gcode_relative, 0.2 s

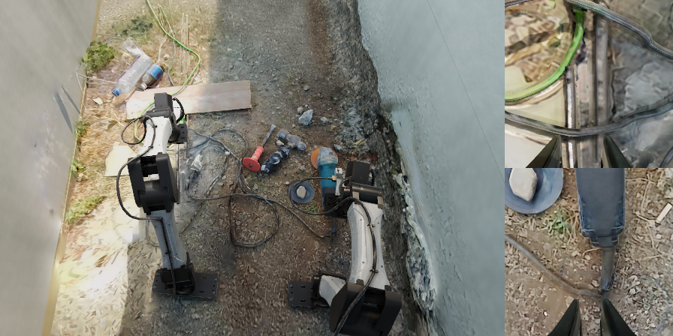R 235 -235 152, 25 0 -97, 0 -100 0, 15. L 490 325 84, 34 7 -94, 16 -99 -1, 27. Camera -105 0 1001, 48 3 -88, 8 -100 1

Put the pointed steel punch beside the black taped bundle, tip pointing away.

T1 G91 G1 X0.0 Y0.0 Z0.0 A0.0 B0.0 C0.0 S14.8
T2 G91 G1 X14.1 Y-1.6 Z-11.1 A0.6 B-1.3 C-0.6 S25.2
